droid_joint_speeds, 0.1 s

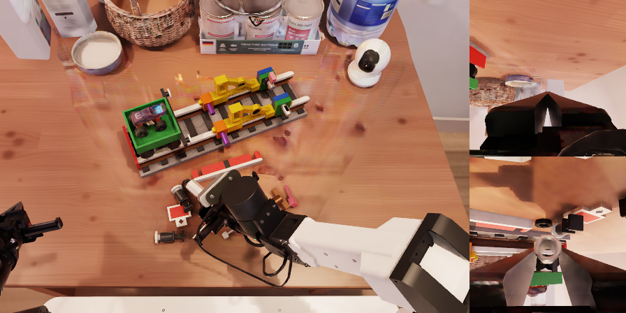R joints 50 101 43 19 2 0, 272 40 57, 51 60 -61, -76 65 0, 23. L joints 13 23 26 -39 1 -1, 206 349 150, 78 20 -59, -25 97 -1, 0. Camera 3 -4 784, 45 -2 -90, 2 -100 3

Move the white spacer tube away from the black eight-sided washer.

[-0.29, -0.12, -0.28, 0.20, -0.23, -0.17, 0.89, 0.00, 0.00, 0.00, 0.00, 0.00, 0.00, 1.00]
